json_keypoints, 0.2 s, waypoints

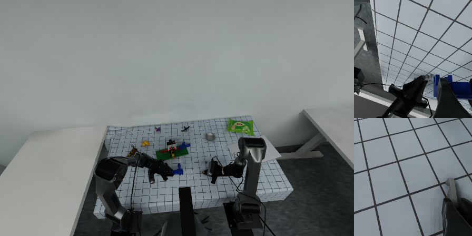R 234 -175 22, 25 66 -71, 94 -35 0, 10. L 216 55 98, -5 -64 -76, 93 24 -27, 24. Camera -113 7 984, 66 -1 -75, -5 -100 -3
{"right": {"points": [203.9, -255.0, 106.5, 219.5, -170.0, 21.8, 247.7, -180.6, 21.8]}, "left": {"points": [222.4, 131.7, 190.1, 236.8, 59.9, 92.5, 195.8, 49.3, 104.2]}}

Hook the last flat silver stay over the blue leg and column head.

{"right": {"points": [203.9, -255.0, 106.5, 220.6, -170.4, 21.8, 246.8, -180.2, 21.9]}, "left": {"points": [222.6, 131.9, 190.0, 225.8, 57.1, 95.6, 207.2, 52.3, 100.9]}}
